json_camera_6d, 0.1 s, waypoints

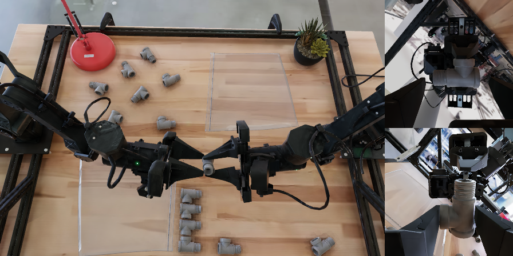R 37 81 604, -99 11 1, -10 -92 -37, 35. L 13 77 594, 99 14 -3, 8 -37 93, 70. Camera 749, 1 -39 -92
{"right": {"position": [0.037, 0.081, 0.604], "rotation": [0.033, 0.364, -0.931, -0.105, -0.925, -0.366], "gripper": 0.035}, "left": {"position": [0.013, 0.077, 0.594], "rotation": [-0.115, 0.918, 0.378, 0.081, -0.371, 0.925], "gripper": 0.070}}

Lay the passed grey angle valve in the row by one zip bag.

{"right": {"position": [0.037, 0.082, 0.603], "rotation": [0.035, 0.370, -0.928, -0.109, -0.922, -0.372], "gripper": 0.000}, "left": {"position": [0.027, 0.080, 0.594], "rotation": [-0.118, 0.919, 0.376, 0.094, -0.367, 0.926], "gripper": 0.013}}
